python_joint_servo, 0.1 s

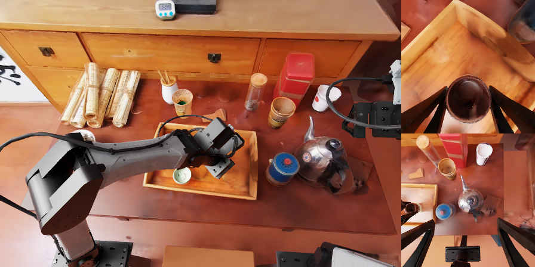R joints -12 76 98 -85 -6 -10, 268 -349 312, 47 0 -88, -1 -100 -1, 98. L joints -51 109 72 -24 0 0, 288 -45 63, 31 -38 -87, -78 -63 0, 64. Camera -17 -1 709, 53 4 -85, 5 -100 -1
right.servo_j([-0.211, 1.325, 1.706, -1.477, -0.102, -0.177])
right.gripper.move(0.098)
left.servo_j([-0.891, 1.904, 1.264, -0.417, -0.001, -0.001])
left.gripper.move(0.064)

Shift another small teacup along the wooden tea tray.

left.servo_j([-0.892, 1.903, 1.257, -0.413, -0.002, -0.003])
left.gripper.move(0.059)
